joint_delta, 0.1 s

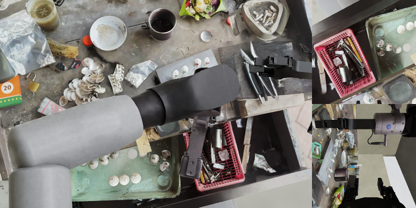R joints 56 68 -101 -70 -57 -41 -69, 403 -258 287, 36 93 0, 0 0 100, 40. L joints -86 -7 114 -71 13 -33 -61, 347 -105 171, 1 0 -100, 43 90 0, 36. Camera 179 44 1116, 23 -6 -97, -26 -96 0

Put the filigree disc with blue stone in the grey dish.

R500500500500500500500501 L518501494508518498496499
